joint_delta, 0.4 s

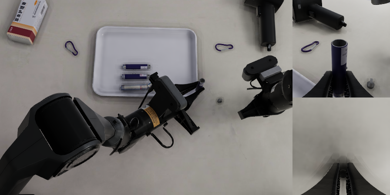R joints 3 99 -37 2 27 -22, 266 -278 13, 12 6 -99, 42 -91 -1, 7. L joints -56 132 -51 -1 -63 -2, 292 -117 58, 56 -80 -23, -82 -58 0, 12. Camera -6 11 856, 33 -1 -94, 1 -100 1

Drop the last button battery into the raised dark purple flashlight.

R603434406484665579495 L500500500500500500496
